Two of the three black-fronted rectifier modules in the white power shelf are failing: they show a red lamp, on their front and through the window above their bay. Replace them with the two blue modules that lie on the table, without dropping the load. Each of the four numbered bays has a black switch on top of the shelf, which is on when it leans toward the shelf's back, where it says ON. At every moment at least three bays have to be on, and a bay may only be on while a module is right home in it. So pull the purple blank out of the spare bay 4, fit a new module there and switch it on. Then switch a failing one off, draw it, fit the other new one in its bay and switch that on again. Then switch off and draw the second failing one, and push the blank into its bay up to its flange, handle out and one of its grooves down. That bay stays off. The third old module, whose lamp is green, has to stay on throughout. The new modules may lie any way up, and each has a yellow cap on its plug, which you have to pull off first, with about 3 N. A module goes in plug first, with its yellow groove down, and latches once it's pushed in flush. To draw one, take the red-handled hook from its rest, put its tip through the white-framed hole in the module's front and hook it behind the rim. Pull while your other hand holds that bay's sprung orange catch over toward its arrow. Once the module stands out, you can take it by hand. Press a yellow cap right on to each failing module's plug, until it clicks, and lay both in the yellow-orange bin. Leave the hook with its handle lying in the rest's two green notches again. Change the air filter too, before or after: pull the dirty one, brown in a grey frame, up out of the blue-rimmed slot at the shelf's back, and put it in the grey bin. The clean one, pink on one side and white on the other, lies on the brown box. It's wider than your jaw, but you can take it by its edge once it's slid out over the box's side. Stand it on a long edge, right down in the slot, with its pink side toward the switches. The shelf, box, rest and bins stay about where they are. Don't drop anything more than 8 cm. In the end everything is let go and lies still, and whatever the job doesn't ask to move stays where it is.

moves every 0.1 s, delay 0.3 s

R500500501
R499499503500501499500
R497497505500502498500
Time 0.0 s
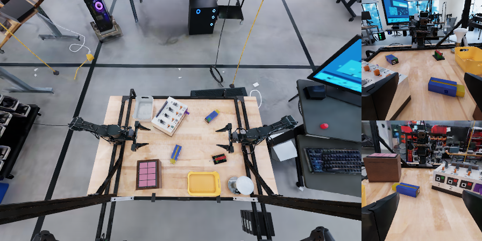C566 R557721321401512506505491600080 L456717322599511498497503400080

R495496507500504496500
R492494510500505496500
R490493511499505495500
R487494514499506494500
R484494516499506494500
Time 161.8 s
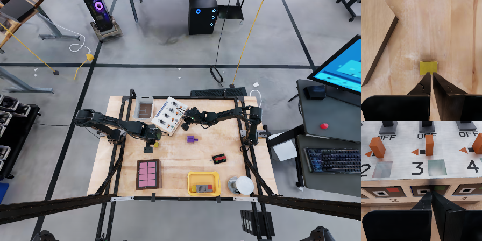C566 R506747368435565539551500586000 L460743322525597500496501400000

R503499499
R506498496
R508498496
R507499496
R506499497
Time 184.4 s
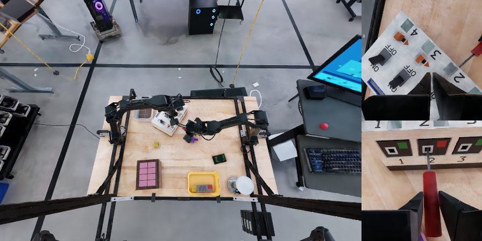C566 R512747345445577533551500586018 L494728366524594524526518405000

R497499501
R498499502
hold
R500502499
R500504499
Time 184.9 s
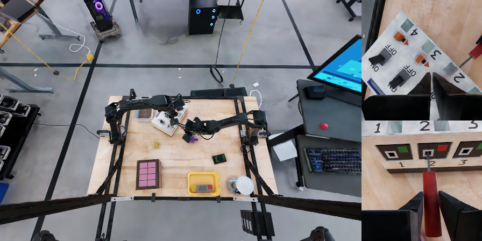C566 R510747346445577533551500586018 L494728366524594524526518405000

R501503500
hold
hold
hold
hold
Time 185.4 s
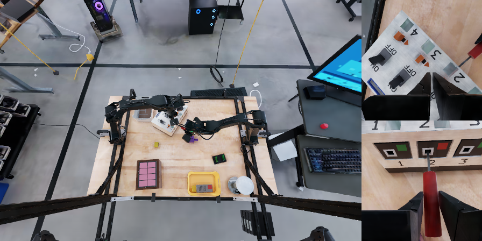C566 R510748346445577533551500586018 L493728366524594524526518405000

L500506500
L500511500
L500512500
L500511500
L500510499
L500510499
L500508499
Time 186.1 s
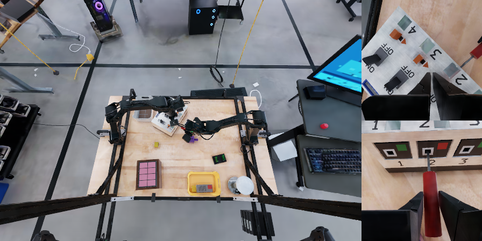C566 R510748346445577533551500586018 L493731366524594525526518405000

L500507500
L500506499
L501506500
L501505500
L501503499
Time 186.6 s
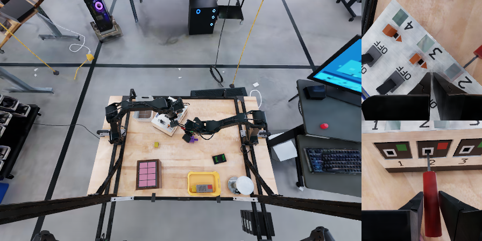C566 R510748346445577533551500586018 L493735366524594525526518405000

L499502497
L498500496
L497500496
L498499495
L497500495
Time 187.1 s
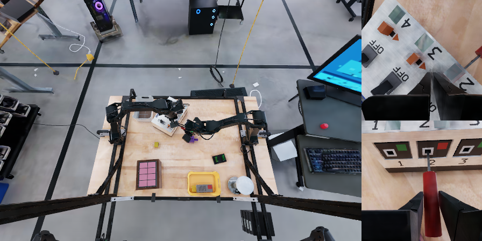C566 R510748346445577533551500586018 L493737366523594524526518405000

L497501496
L498501495
L498500496
L497500495
L497501496
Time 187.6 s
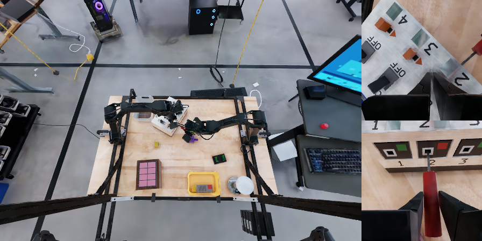C566 R510748346445577533551500586018 L492737364524594525527519405000

L498502497
L499502498
L499502498
L499502498
L499502498
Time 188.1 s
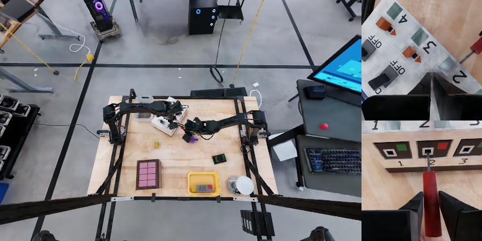C566 R510748346445577533551500586018 L492736364525593526527519406000

L499502498
L500502497
L499502498
L499502498
L500502498
L499502498
L499502498
L499502498
L499502498
L498503498
L499502498
L500502497
L499502498
L499502498
R501500499 L499502498
R503500497 L499502498
R503500499 L499502498
R503500499 L499502498
R503500498 L499502498
R502500498 L499501498
R502501498 L499502498
R503499498 L499502498
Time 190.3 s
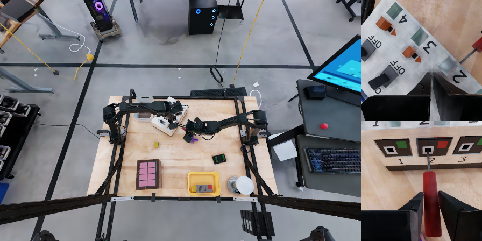C566 R511748346445577533551500586018 L492736364524593526527519406000

R504500498 L499502498
R505500498 L499502498
R505501497 L499502498
R504501497 L499502498
R504500497 L499501498
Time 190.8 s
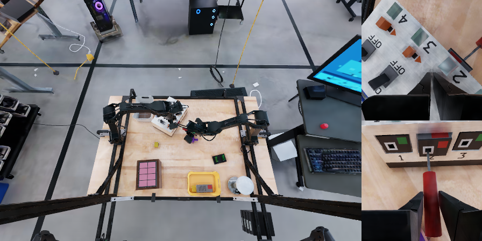C566 R513748345445577533551500586018 L492736364524593526527519406000

R504500498 L499502498
R504500498 L499502498
R504500497 L499502498
R505501498 L499502498
R504500497 L499502498
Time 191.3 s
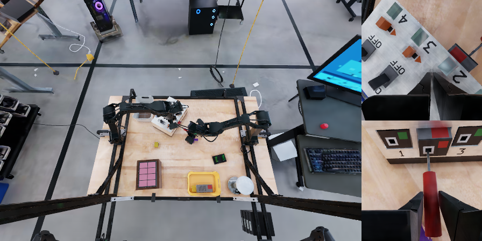C566 R515748343445577533551500586018 L492736364524593526527519406000

R504499498 L499502499
R504500498 L499502498
R504500497 L500502498
R504500497 L499502498
R504500497 L500501498
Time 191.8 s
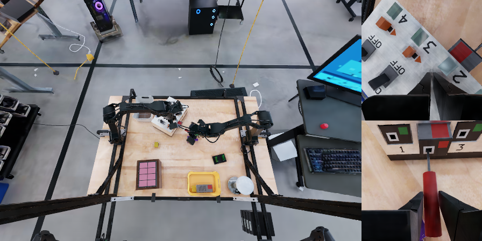C566 R517748342445577533551500586018 L492736364525593526527519406000

R502500499 L499502498
L499502498
L499502498
L499502498
L499502498
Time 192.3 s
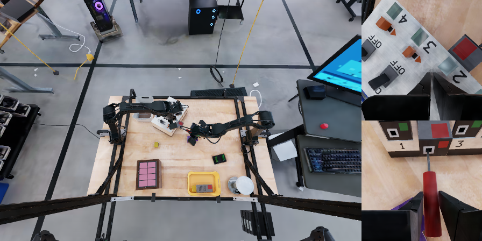C566 R519748341445577533551500586018 L492736364524593526527519406000

L499502498
L499502498
L499502498
L499501498
L500502498
L499502498
L500501498
L499501498
L499501499
L500501498
L499502499
L499502499
L499502498
R500499500 L501499502
R500498500 L504498506
R499498500 L503492505
R499498501 L501487502
R499498500 L500485500
R499497499 L500483500
L501483500
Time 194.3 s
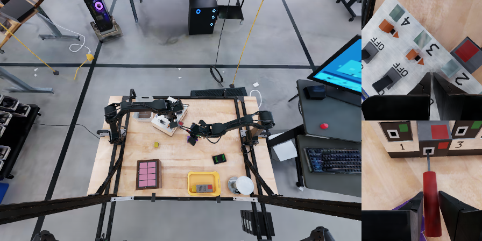C566 R519748341445577533551500586018 L492735365523594525527518405000

L501483500500500499540
L500484501500500499540
L500485500500500499540
L501486500500500499534
L501487501500500499521
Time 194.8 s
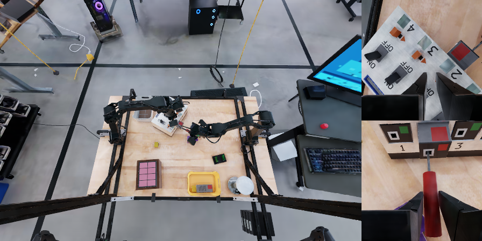C566 R518747341445577533551500586018 L492728364523594525526518405018

L501488501500500500510
L500490500
L500491500
L500492500
L500493501
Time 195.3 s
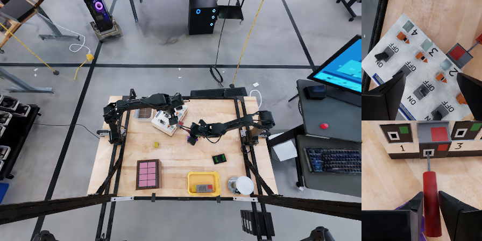C566 R518747341445577533551500586018 L492722364524594524526518405062

L500495500
R502500499 L500498500
R503501498
R505501498
R505501498
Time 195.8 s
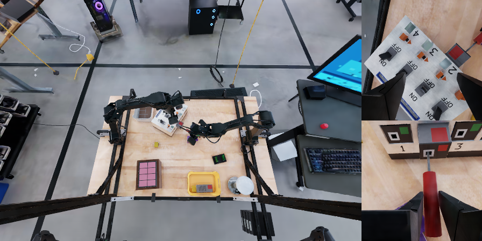C566 R518747341445577533551500586018 L492719364523594524526518405062

R505501498
R504501498
R504501499
R504501498
R505502498
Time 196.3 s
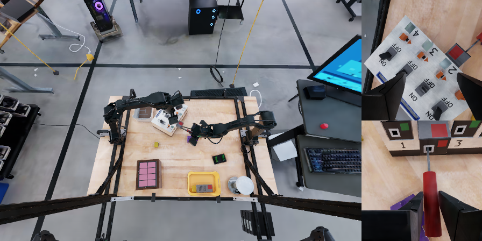C566 R520747340445577533551500586018 L492719364523594524526518405062

R505501498
R505500498
R504501499
R502501500
hold
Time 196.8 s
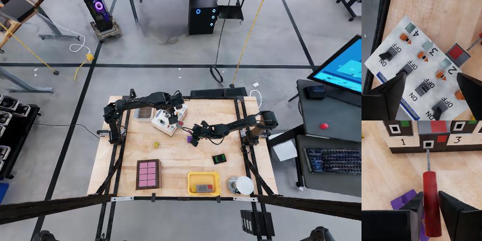C566 R522747339445577533551500586018 L492719364523594524526518405062

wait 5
R502498494499499500490
R510495478500494500490
R520492460500487500490
R533492446500481499490
R544493440500477499490
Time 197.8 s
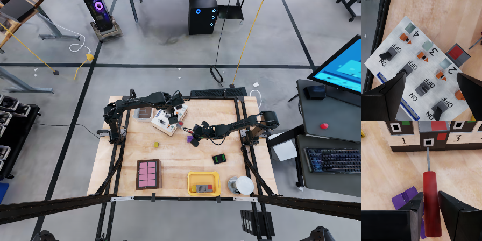C566 R524747337444577532550500587018 L492719364524594524526518405062

R552496439500474499490
R558501446500473500490
R559506454500473500490
R556510464500475500490
R547511474500479499490
